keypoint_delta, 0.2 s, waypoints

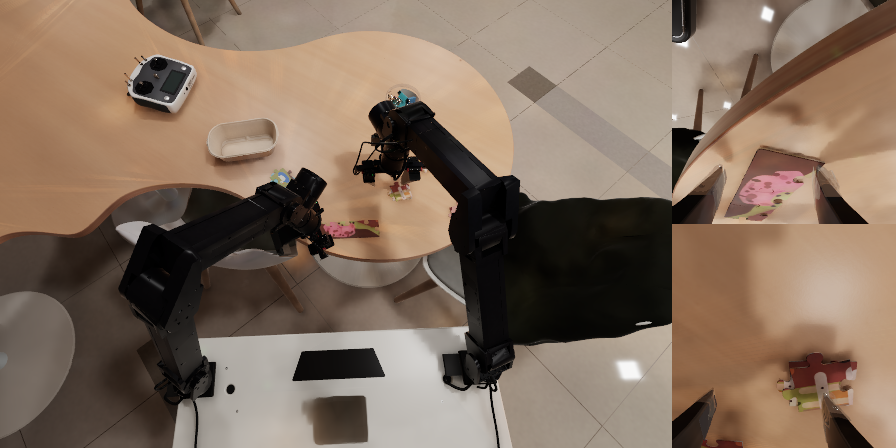R 124 762 435, -1 100 0, 100 1 5, 67. L -42 786 308, 30 95 10, -35 1 94, 57. Camera 805, -1 92 39, 100 1 0

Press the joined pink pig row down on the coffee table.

R514504504516502453491499550 L500496503502498507506498499
